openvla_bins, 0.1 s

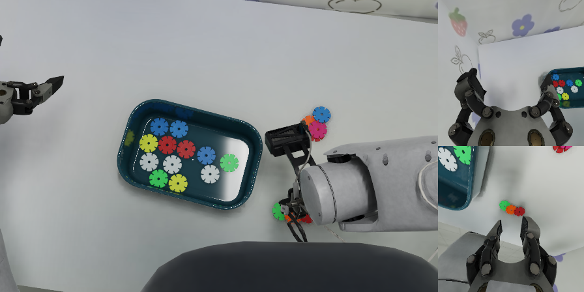R 142 97 938, -9 17 98, 96 -26 13, 40. L -304 -126 842, 25 -65 71, 95 31 -4, 121. Camera 1020, 0 -19 -98

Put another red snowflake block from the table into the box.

130 130 133 129 127 126 85 128 128 128 128 128 128 255
